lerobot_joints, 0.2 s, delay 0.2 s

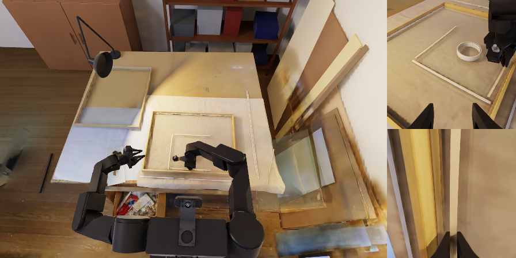R joints -67 4 104 -50 -79 40 68, 433 8 25, -26 1 -97, 97 -3 -26, 6. L joints 16 -47 -9 81 53 -57 -27, 448 282 186, 51 -79 -35, -84 -54 0, 33. Camera -96 -19 1330, 53 1 -85, 3 -100 1
{"right_j1.pos": -67.4, "right_j2.pos": 4.0, "right_j3.pos": 103.9, "right_j4.pos": -50.3, "right_j5.pos": -79.2, "right_j6.pos": 39.9, "right_j7.pos": 68.3, "right_grip.pos": 6, "left_j1.pos": 16.4, "left_j2.pos": -46.7, "left_j3.pos": -9.1, "left_j4.pos": 80.6, "left_j5.pos": 52.6, "left_j6.pos": -57.5, "left_j7.pos": -26.5, "left_grip.pos": 33}

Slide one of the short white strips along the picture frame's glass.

{"right_j1.pos": -67.0, "right_j2.pos": 3.6, "right_j3.pos": 104.1, "right_j4.pos": -50.2, "right_j5.pos": -78.8, "right_j6.pos": 39.7, "right_j7.pos": 68.6, "right_grip.pos": 20, "left_j1.pos": 16.4, "left_j2.pos": -46.7, "left_j3.pos": -9.1, "left_j4.pos": 80.6, "left_j5.pos": 52.6, "left_j6.pos": -57.5, "left_j7.pos": -26.5, "left_grip.pos": 35}
